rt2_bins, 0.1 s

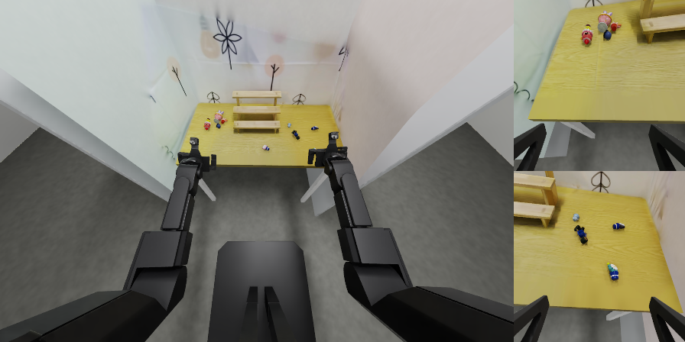R 615 -261 174, 86 -6 -51, 0 -99 12, 100. L 601 275 151, 82 11 -56, 2 -99 -16, 99. Base. Camera 220 26 676, 50 0 -86, 0 -100 0

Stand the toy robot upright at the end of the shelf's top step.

0 128 128 128 128 128 128 2 128 128 128 128 128 128 3 132 129 129
